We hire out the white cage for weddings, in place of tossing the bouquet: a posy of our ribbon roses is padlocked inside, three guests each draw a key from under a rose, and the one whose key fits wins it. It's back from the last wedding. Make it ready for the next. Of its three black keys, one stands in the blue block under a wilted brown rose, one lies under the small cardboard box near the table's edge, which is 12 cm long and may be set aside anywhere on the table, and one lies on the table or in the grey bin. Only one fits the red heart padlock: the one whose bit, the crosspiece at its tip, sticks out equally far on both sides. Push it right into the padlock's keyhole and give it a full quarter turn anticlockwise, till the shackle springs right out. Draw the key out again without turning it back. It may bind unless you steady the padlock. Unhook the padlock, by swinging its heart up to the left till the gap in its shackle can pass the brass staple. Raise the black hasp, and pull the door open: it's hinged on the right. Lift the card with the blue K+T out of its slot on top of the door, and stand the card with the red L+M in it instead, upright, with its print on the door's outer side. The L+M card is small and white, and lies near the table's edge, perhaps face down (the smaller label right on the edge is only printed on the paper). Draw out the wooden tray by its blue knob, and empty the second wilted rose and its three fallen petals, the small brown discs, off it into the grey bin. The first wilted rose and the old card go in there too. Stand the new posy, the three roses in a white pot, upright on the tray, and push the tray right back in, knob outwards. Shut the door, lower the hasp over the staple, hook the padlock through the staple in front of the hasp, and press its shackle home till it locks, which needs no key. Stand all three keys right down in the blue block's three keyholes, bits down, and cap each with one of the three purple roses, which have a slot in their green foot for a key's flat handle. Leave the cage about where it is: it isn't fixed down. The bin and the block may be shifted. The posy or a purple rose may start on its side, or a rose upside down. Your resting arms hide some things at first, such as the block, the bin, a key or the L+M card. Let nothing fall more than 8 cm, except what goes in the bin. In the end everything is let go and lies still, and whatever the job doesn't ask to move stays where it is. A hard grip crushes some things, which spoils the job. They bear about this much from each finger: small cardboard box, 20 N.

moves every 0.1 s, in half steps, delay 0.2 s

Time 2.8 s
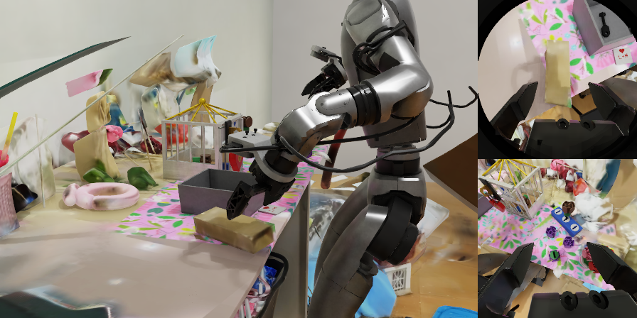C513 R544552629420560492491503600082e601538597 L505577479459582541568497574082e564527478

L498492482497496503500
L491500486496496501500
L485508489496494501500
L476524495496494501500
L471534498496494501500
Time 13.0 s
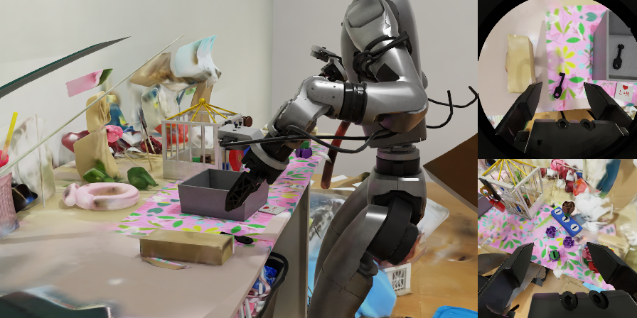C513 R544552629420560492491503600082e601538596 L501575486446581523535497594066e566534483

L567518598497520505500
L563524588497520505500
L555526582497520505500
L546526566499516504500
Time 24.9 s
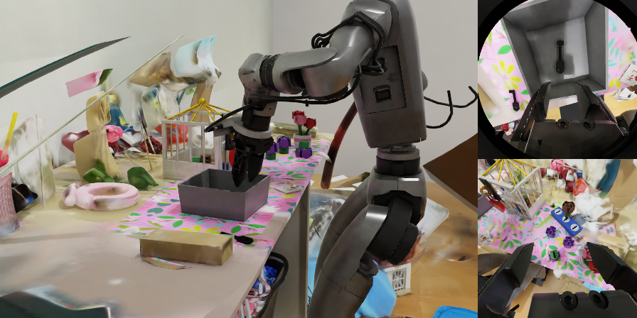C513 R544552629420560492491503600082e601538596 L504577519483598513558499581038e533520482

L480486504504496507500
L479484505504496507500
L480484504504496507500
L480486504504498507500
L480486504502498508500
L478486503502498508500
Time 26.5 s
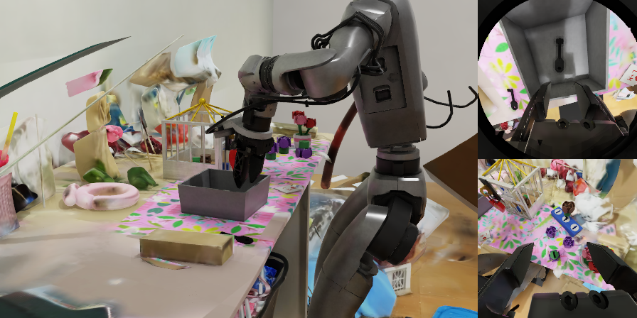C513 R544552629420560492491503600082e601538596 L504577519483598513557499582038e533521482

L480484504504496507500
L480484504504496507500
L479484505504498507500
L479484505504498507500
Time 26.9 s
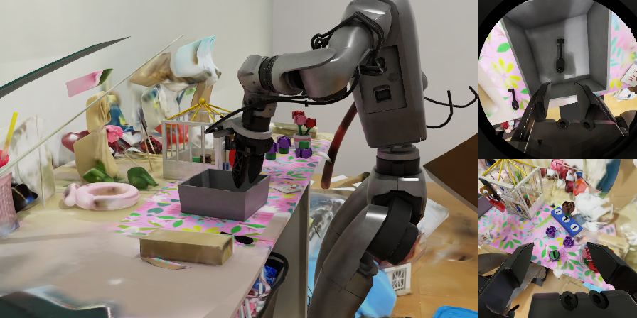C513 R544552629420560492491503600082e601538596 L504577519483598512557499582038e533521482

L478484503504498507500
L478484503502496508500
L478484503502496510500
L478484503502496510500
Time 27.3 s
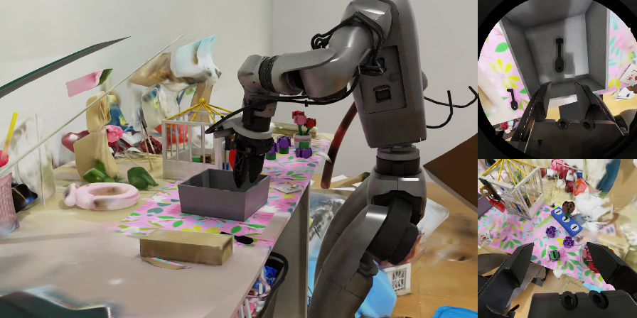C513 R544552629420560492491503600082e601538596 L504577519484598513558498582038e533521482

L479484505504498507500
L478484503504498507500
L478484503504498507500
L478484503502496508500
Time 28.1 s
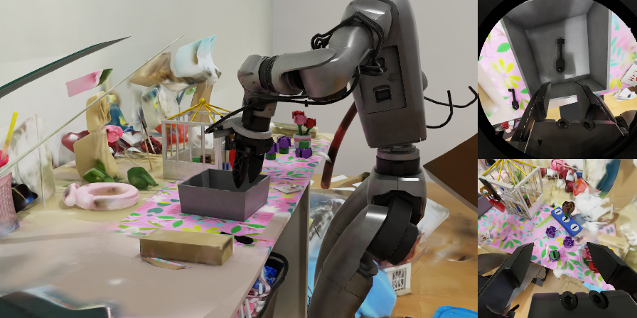C513 R544552629420560492491503600082e601538596 L504577519483598512557499582038e533521482

L479484505504498507500
L478484503504498507500
L478484503504496509500
L478484503502496510500
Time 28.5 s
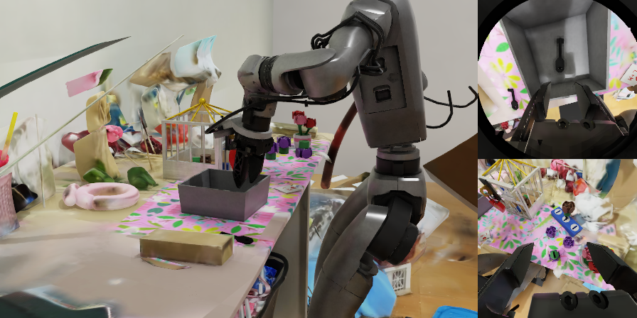C513 R544552629420560492491503600082e601538596 L504577519484598513557499582038e533521482

L476484503502496510500
L476482503502496510500
L478484503504498507500
L479484505504498507500
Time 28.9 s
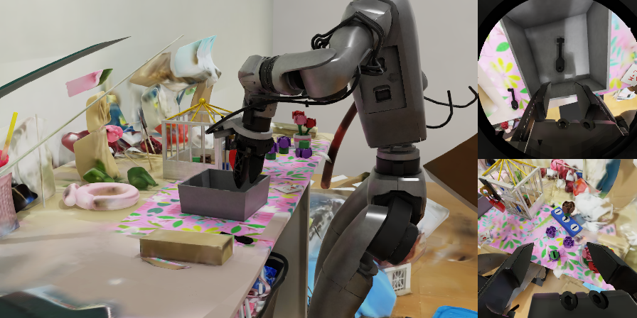C513 R544552629420560492491503600082e601538596 L504577519483598512557499582038e533521482

L479484505504498507500
L476482501502496510500
L476484503502496510500
L476482503502496510500
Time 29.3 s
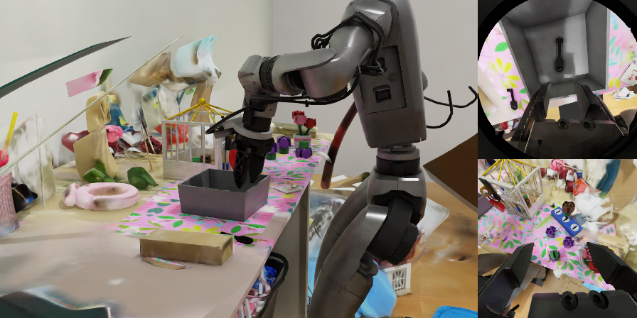C513 R544552629420560492491503600082e601538596 L504577519484598513557498582038e533521482

L476484503502498508500
L479484505504498507500
L480484504504498507500
L480484504504496507500
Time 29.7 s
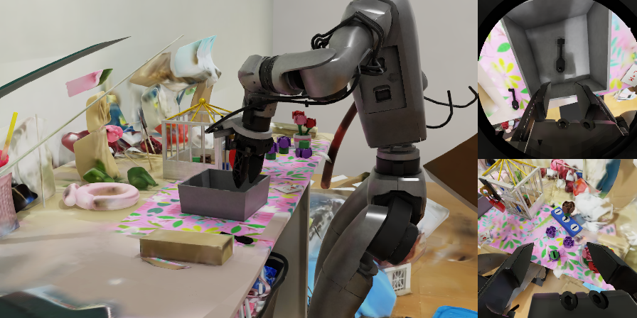C513 R544552629420560492491503600082e601538596 L504577519483598512557500582038e533521482

L478484503504496507500
L478484503504496507500
L478484503504496507500
L478484503502498508500
L478484503502498508500
L478484503504498507500
L480484502504496507500
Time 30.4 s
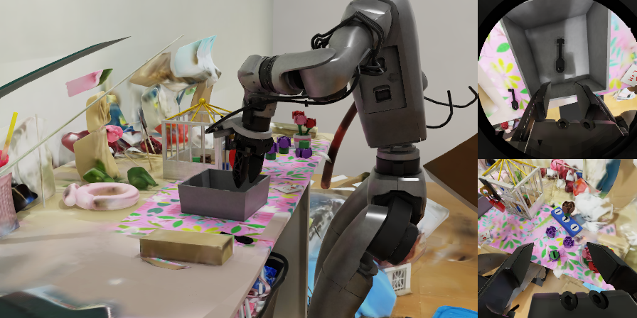C513 R544552629420560492491503600082e601538596 L504577519483598513557499582038e533521482

L478484503504496507500
L478484503502496510500
L478484503502496510500
L478484503502496510500
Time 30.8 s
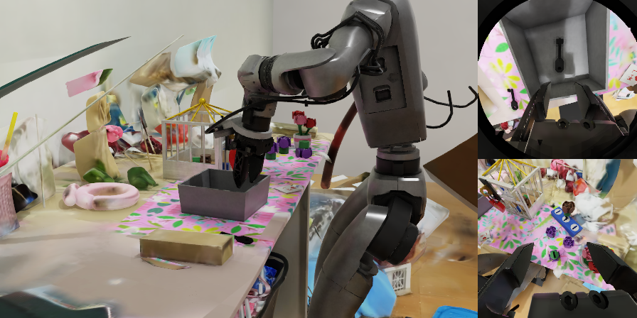C513 R544552629420560492491503600082e601538596 L504577519484598513558499582038e533521482

L478484503504498507500
L480484502504498507500
L480484502504496507500
L478484501502496508500
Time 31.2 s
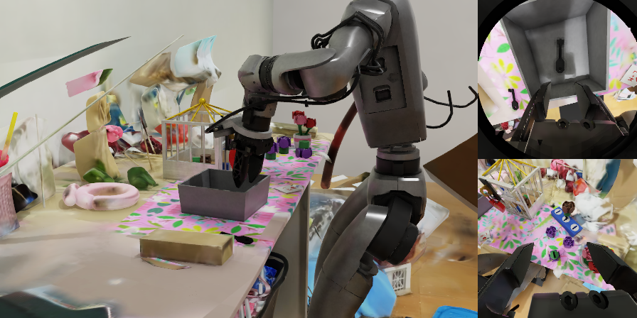C513 R544552629420560492491503600082e601538596 L504577519483598513558499582038e533521482

L478484501502496508500
L478484503502496508500
L478484503504496507500
L478484503504498507500
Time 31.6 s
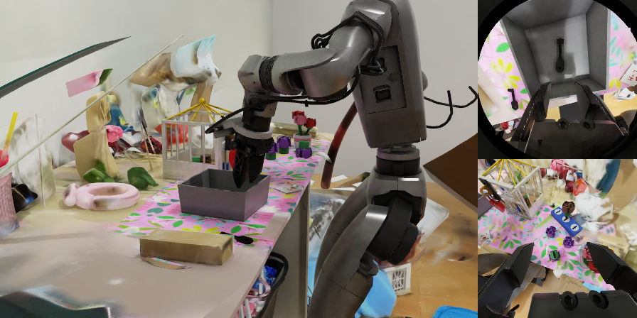C513 R544552629420560492491503600082e601538596 L504577519483598513557499582038e533521482

L479484505504498507500
L476484501502496510500
L476484501502496510500
L476484503502496510500
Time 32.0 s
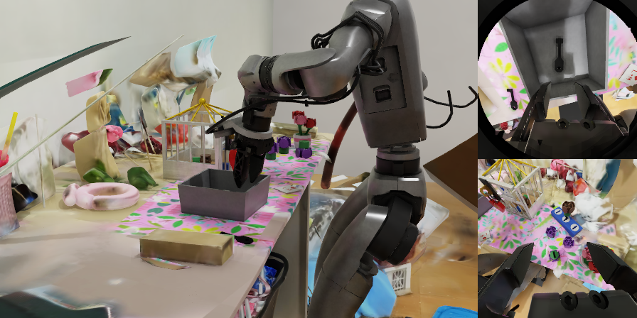C513 R544552629420560492491503600082e601538596 L504577519484598513557498582038e533521482

L478484503502498508500
L478484503502498508500
L478484503502498508500
L478484503504496507500
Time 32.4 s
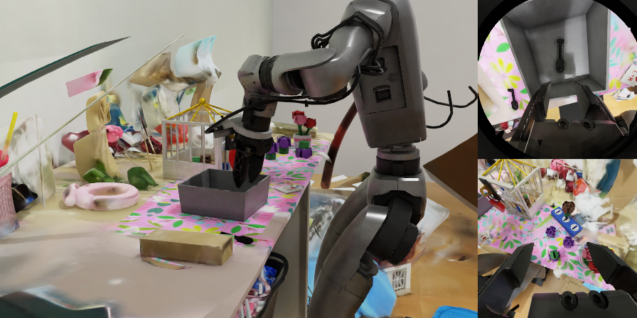C513 R544552629420560492491503600082e601538596 L504577519483598513557499582038e533521482

L478484503504496507500
L478484503504496507500
L478484503504496507500
L478484503502496510500
L482486504502498508500
L484488504503498505500
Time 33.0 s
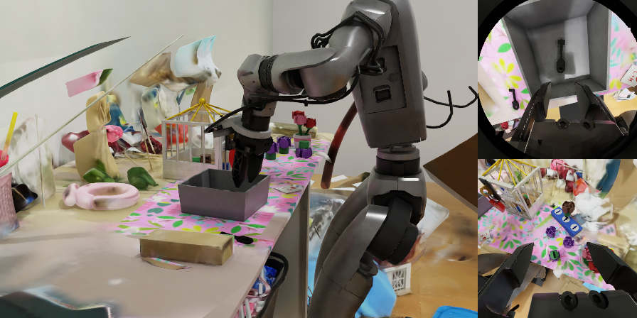C513 R544552629420560492491503600082e601538596 L504577519483598513557499582038e533520482

L486488503
L484488504
L484488502501498506500
L484488502501498506500
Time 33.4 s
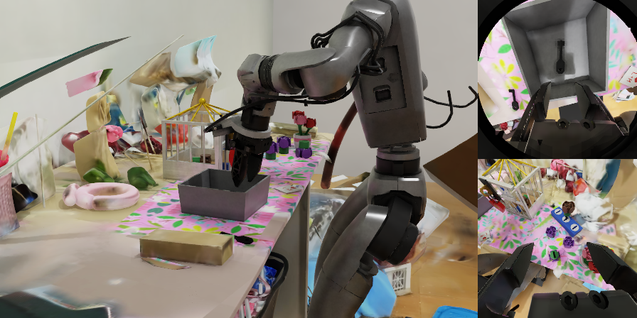C513 R544552629420560492491503600082e601538596 L503577519483598513557499582038e533520482

L486490503501498506500
L486490503501498506500
L486490503501498506500
L489490505
L489490505
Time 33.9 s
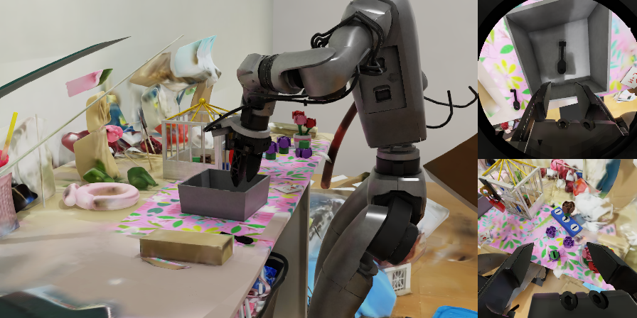C513 R544552629420560492491503600082e601538596 L503577519482598512557500582038e533520482

L489490505
L489490505
L489490505
L489490505
L489490505
L489490505
L490492502
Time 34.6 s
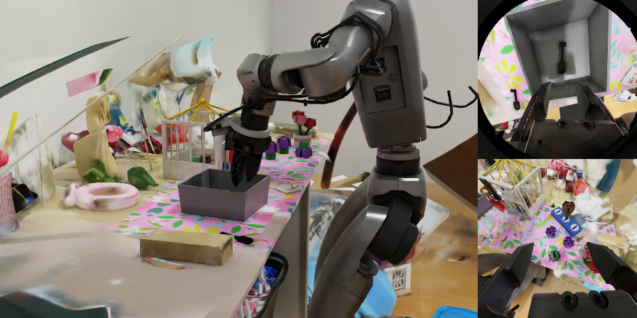C513 R544552629420560492491503600082e601538596 L503577519482598512556500583038e533520482

L492494502
L494496501
L496496501
L496496501
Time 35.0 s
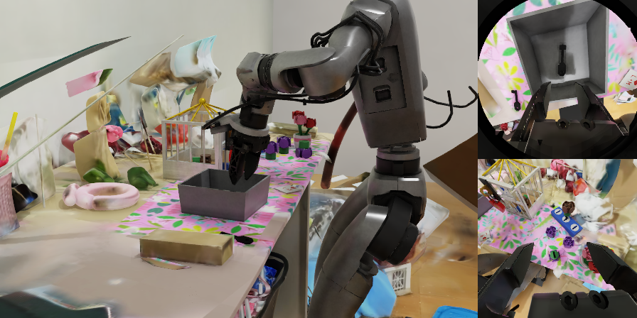C513 R544552629420560492491503600082e601538596 L502576519481597513556500583038e532520482

L496496501
L496498499
hold
hold
L498498498
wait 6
L496512501
L495524503
L488546503500502500500
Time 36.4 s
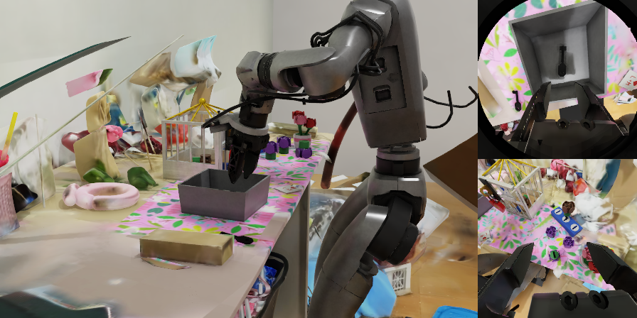C513 R544552629420560492491503600082e601538596 L502575519480597513556500583038e532521482

L489560505
L488558503498502500495
L488546501498502500495
L492534500
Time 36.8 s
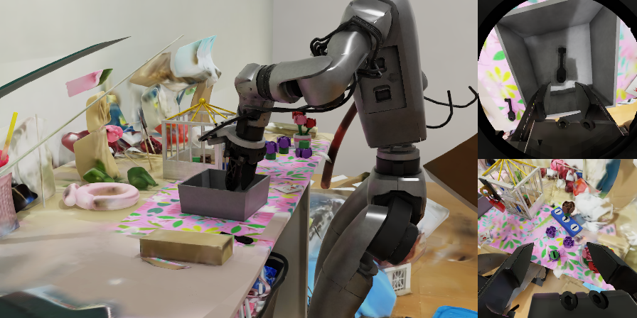C513 R544552629420560492491503600082e601538596 L500583521481597515557499582037e532524484

L494526501
L498516500498502500466
L498508500498502500466
L505506503500502498480
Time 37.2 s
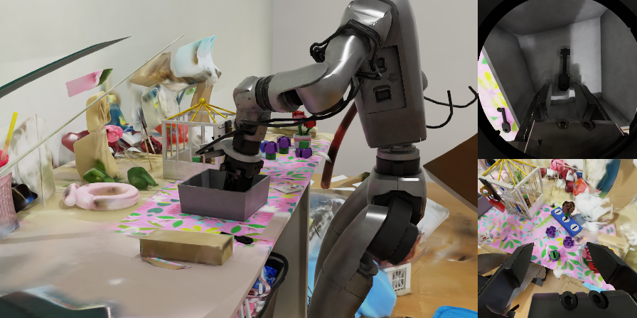C513 R544552629420560492491503600082e601538596 L498588521480597514557500582027e532527486

L505506503500502498483
L505506503500502498483
L504506501500500498483
L504506501
L505506503
L507506503
L507506503
L507506503
L506506501
L506506501
L506506501
L507506503
L506506501
L506506501
L504506501
L506506501
L506492501
L508478500
L510450500
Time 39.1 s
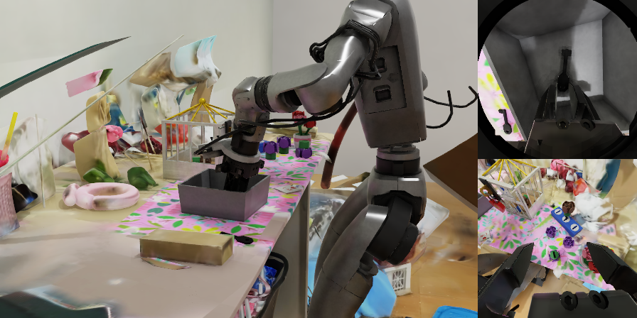C513 R544552629420560492491503600082e601538596 L498588521479597514557501582017e531527486

L508428500
L505416503505508503490
L498412511508514506490
L517430549516518525490
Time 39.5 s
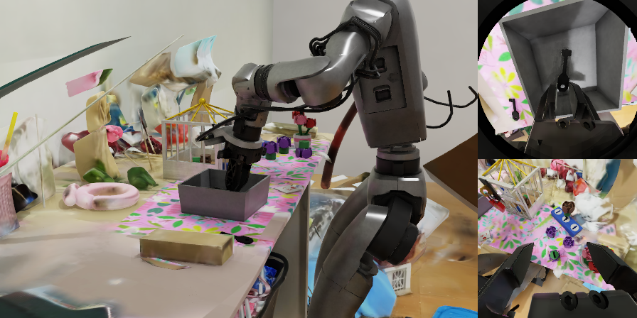C513 R544552629420560492491503600082e601538596 L499582520480597512556501583017e531524485

L541450591526518541490
L556470623529520547490
L550474630526520550490e523586538
L551492628515522540490e505600569
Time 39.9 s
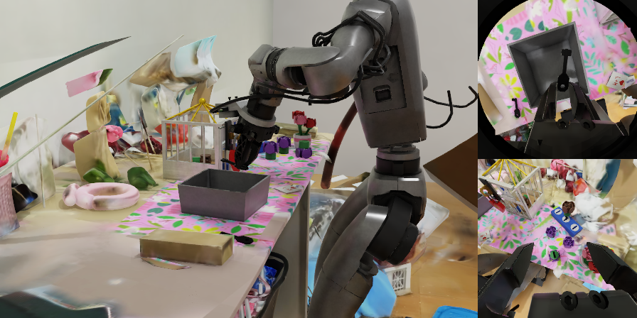C513 R544552629420560492491503600082e601538596 L504570528468592524564503577017e534522482

L555508619505524530490
L552526611489532517490
L554540613483538506490
L548558604471546490490
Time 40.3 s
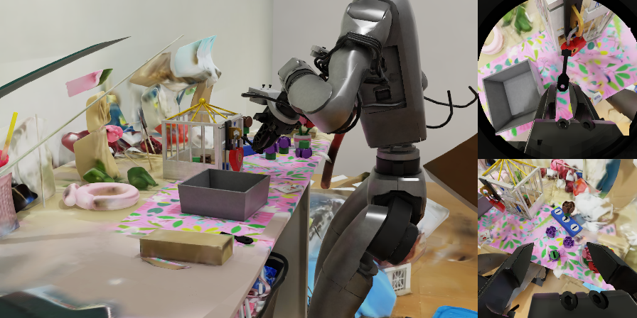C513 R544552629420560492491503600082e601538596 L512568552453579539572509569017e535536494

L544568597462550478490
L533568573460546468490
L531566555461542462490
L519554531468532466490
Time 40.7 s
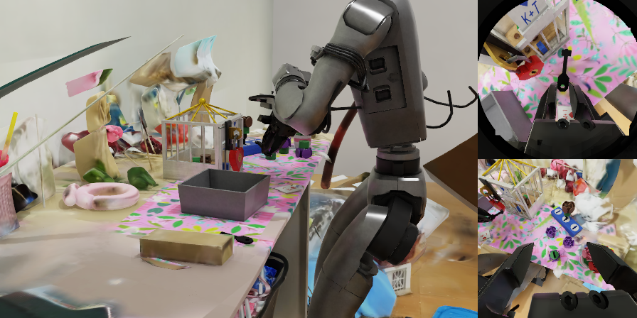C513 R544552629420560492491503600082e601538596 L518575572466586538587514547017e528541515

L516542525473526471490
L509530512482518482490
L508520510487514487490
L505510505492508494490
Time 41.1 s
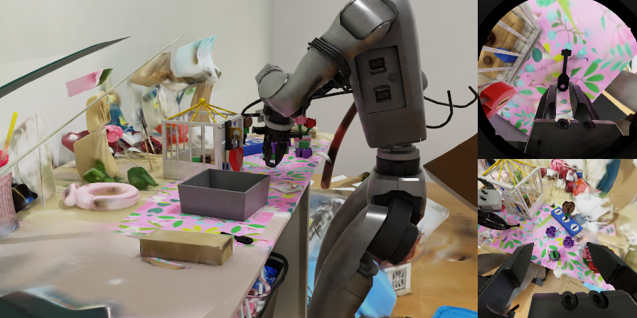C513 R544552629420560492491503600082e601538596 L520584578490596525596503529017e523535528

L505502505498506498490
L503498503
L503496505
L503498505
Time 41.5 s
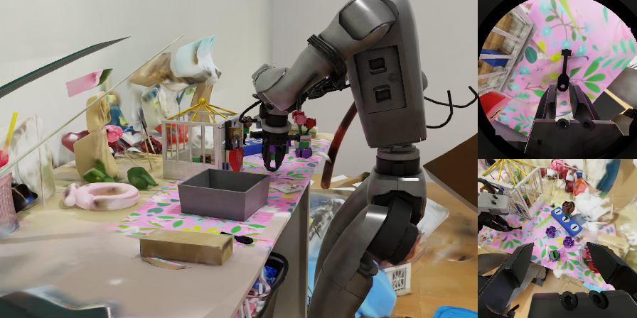C513 R544552629420560492491503600082e601538596 L520586578495598521596500526017e522533531

L503498505
L503498505
L503498505
L503496505
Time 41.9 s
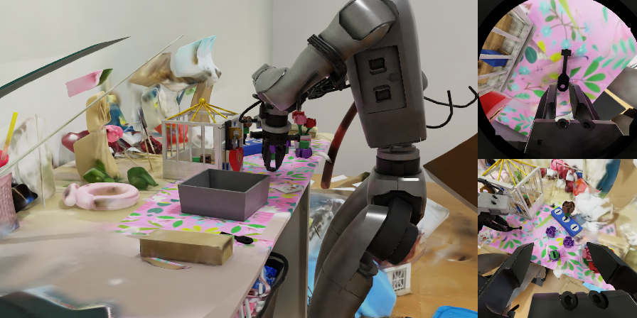C513 R544552629420560492491503600082e601538596 L520586578495598521597500526017e522533531

L503496505
L503496505
L501496506
L503496505
L501498504
L501498504
L501498504
L501498504
L501496504
L501496504
L501498504
L501498504
L503506505
L503514505
L503518505
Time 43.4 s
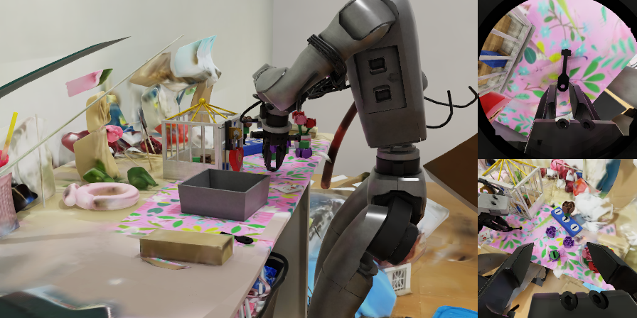C513 R544552629420560492491503600082e601538596 L521586578495598521597500525017e522533531

L503518503
L503516503
L504514501
L504510501500502500514
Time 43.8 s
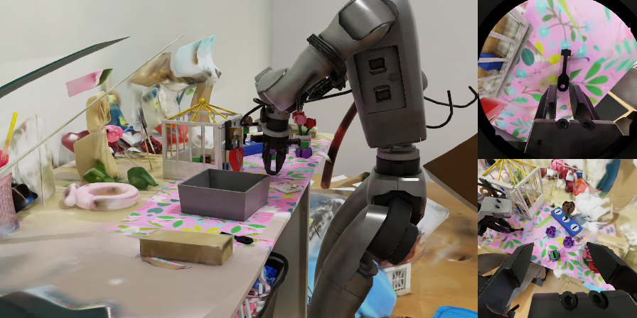C513 R544552629420560492491503600082e601538596 L521588579494597521597500525017e522533531

L504504501500502500514
L502502502500502500511
hold
hold
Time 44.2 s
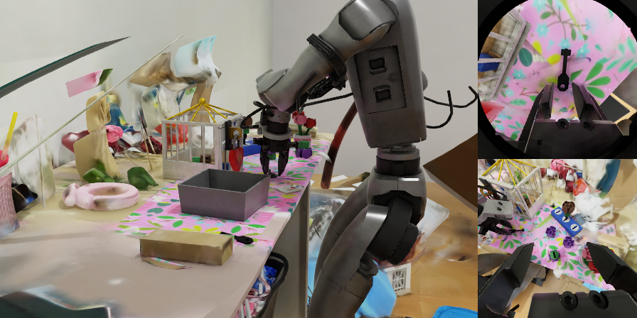C513 R544552629420560492491503600082e601538596 L521590579494597522597500525029e522534531

hold
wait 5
L500498500504500501500
L500496498511500504500
L502492498528500508500
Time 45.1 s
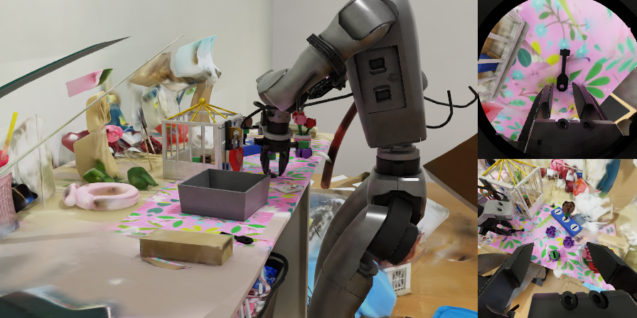C513 R544552629420560492492503600082e601538596 L521590579494597522597500524029e522534531

L502486498543500511500
L500482502556502514500
L503478505565504516500
L505478511570504519500
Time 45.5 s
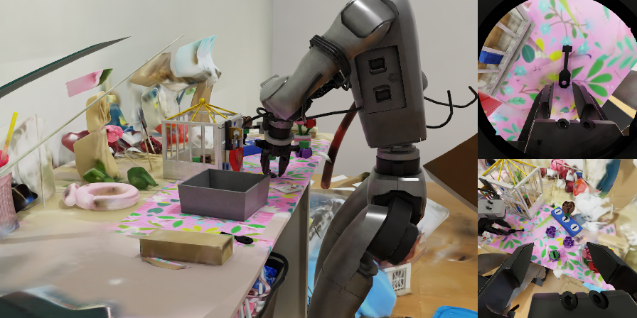C513 R544552629420560492492503600082e601538596 L521590577490592537597500525029e523536521

L505476513572504521500
L503478514566504520500
L500480510559504517500
L499486504546502514500
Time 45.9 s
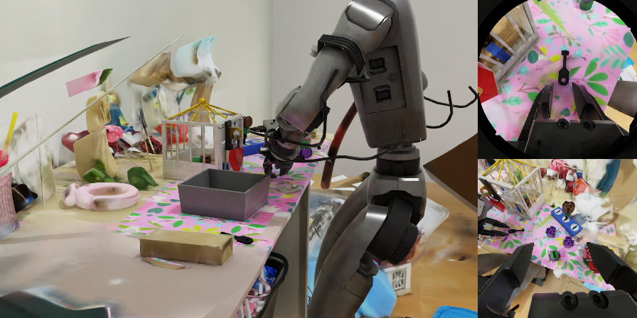C513 R544552629420560492492503600082e601538596 L521588577483571568597499525029e528539505

L498490500538502512500
L502492498526502508500
L501496496518500506500
L503496497511500504500
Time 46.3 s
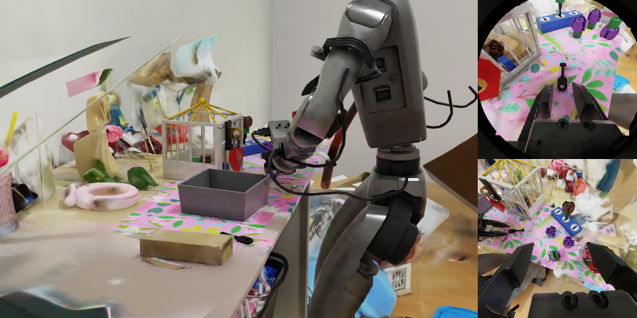C513 R544552629420560492492503600082e601538596 L521586578479550584597500524029e534541500

L503500497
L505500497
L505502497
L505502497
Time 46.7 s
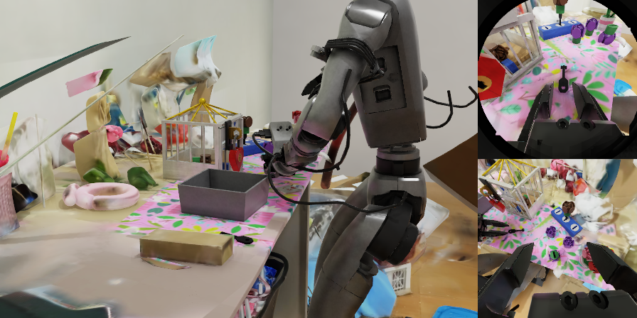C513 R544552629420560492492503600082e601538596 L521586578478542588597501524029e536541500

L505502497
L505502497
L505502497
L503502497
hold
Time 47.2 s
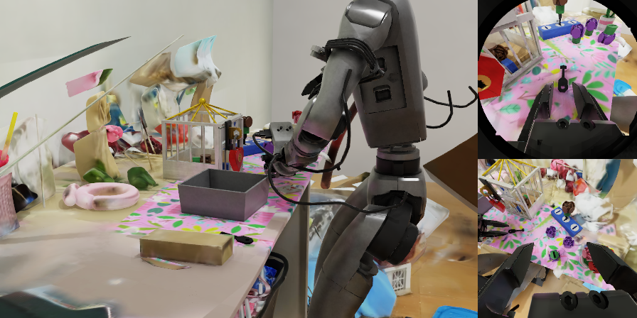C513 R544552629420560492492503600082e601538596 L521586578478542588597501524029e536541500

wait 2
L501506504500502500500
L500510508500504500500
L497518513500506500500
L495516515502508502500
